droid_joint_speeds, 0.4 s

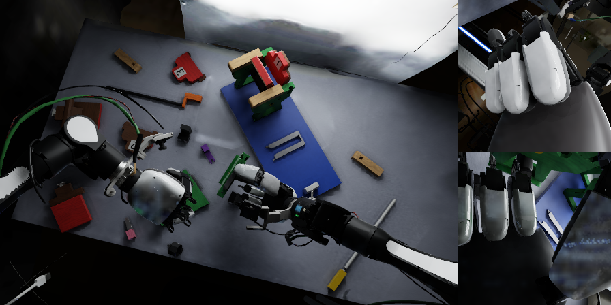R joints -29 -69 46 -25 -27 114, 334 69 145, 67 73 12, -1 -15 99, 74, tips 41 122 73, 46 21 81, 26 78 11, 41 75 -2, 54 74 -18. L joints 32 -30 53 96 -83 30, 253 192 173, -22 4 -97, -44 -89 7, 83, tips 34 -124 78, 36 -14 82, 23 -72 15, 36 -75 1, 52 -72 -12. Camera 174 47 985, 24 6 -97, 25 -97 0

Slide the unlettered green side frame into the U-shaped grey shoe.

[0.08, 0.00, 0.03, 0.11, -0.21, 0.59, 0.68, 0.000, 0.000, 0.000, 0.000, 0.000, 0.000, 0.000, 0.000, 0.000, 0.000, 0.000, 0.000, 0.000, 0.000, 0.000, 0.00, 0.00, 0.00, 0.00, 0.00, 0.00, 0.14, 0.000, 0.000, 0.000, 0.000, 0.000, 0.000, 0.000, 0.000, 0.000, 0.000, 0.000, 0.000, 0.000, 0.000, 0.000]
